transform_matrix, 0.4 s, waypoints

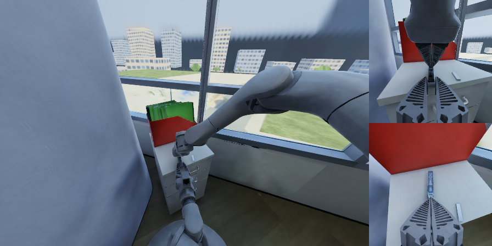R 570 58 40, 53 10 -84, 18 -98 0, 0. L 497 45 13, 96 18 -20, 18 -98 0, 26. Base. Camera 51 25 637, 84 0 -54, 0 -100 1
right matrix: 0.828 0.184 0.529 0.570 0.155 -0.983 0.100 0.058 0.539 -0.001 -0.842 0.040; gripper: 0.000
left matrix: 0.201 0.179 0.963 0.497 0.037 -0.984 0.176 0.045 0.979 0.000 -0.205 0.013; gripper: 0.026
base: 0.000 0.000 0.000

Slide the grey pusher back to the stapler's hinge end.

right matrix: 0.832 0.180 0.525 0.578 0.152 -0.984 0.097 0.059 0.534 0.000 -0.846 0.039
left matrix: 0.211 0.171 0.962 0.497 0.036 -0.985 0.167 0.045 0.977 -0.001 -0.214 0.013; gripper: 0.015
base: 0.000 0.000 0.001
